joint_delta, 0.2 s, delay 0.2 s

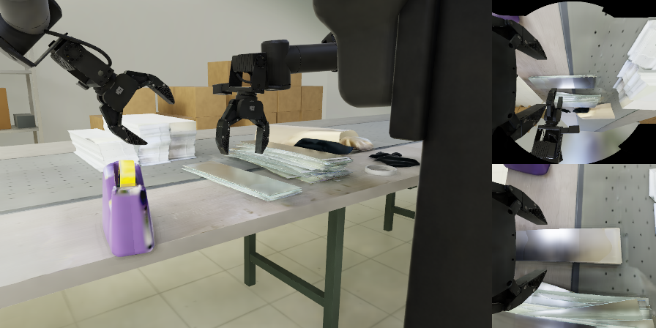R joints -68 -25 87 -100 -154 15 -79, 358 30 55, 0 10 -99, 3 -99 -10, 107. L joints -72 67 -78 -79 129 77 -6, 394 229 153, 0 -78 -63, 0 -63 78, 108. Camera -399 581 254, 78 -58 -22, -59 -80 0

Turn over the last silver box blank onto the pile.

R466386488412459529576501 L500500500500500500500501
